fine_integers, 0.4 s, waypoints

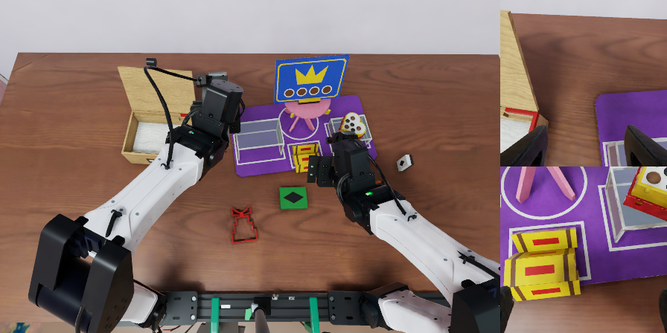R 344 -175 96, 67 -1 -74, 0 -100 1, 93. L 445 108 186, 77 5 -63, 5 -100 -1, 49. Camera 67 36 793, 35 -1 -94, 0 -100 1
34418,-17532,9611,29241,73,11221,9349,44482,10765,18649,-28115,-690,-13300,4907

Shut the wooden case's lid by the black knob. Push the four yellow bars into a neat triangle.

35039,-13142,7023,29880,1645,10848,9408,45748,15667,20723,-28306,-40,-13545,4820
